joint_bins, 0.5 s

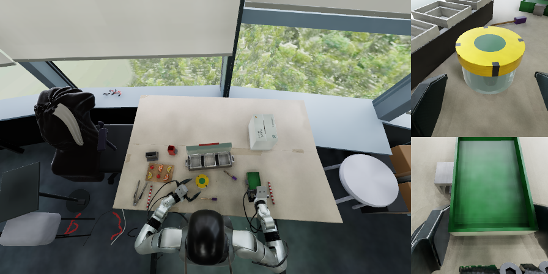R joints 21 -49 -8 -28 53 30 -8, 241 -259 17, 81 6 -59, 7 -100 -1, 68. L joints 7 49 -14 -23 -32 4 -25, 238 73 48, 57 -78 -25, -80 -60 1, 81. Camera 62 0 1050, 43 2 -90, 3 -100 -1

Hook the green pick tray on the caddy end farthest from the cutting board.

133 117 103 107 154 149 118 178 128 128 128 128 128 128 128 254
